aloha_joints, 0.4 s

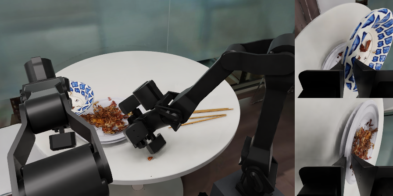R joints 33 95 35 16 5 -85, 334 -5 40, 65 31 -70, 63 30 72, 9. L joints 1 81 54 -23 9 -80, 378 179 128, 64 -15 -75, 73 -17 66, 7. Camera -172 189 558, 72 -36 -59, -45 -90 0
[0.013, 1.406, 0.945, -0.402, 0.155, -1.394, 0.09, 0.578, 1.665, 0.607, 0.281, 0.095, -1.478, 0.10]

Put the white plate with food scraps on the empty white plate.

[0.013, 1.406, 0.945, -0.402, 0.155, -1.394, 0.00, 0.580, 1.643, 0.593, 0.264, 0.094, -1.474, 0.21]
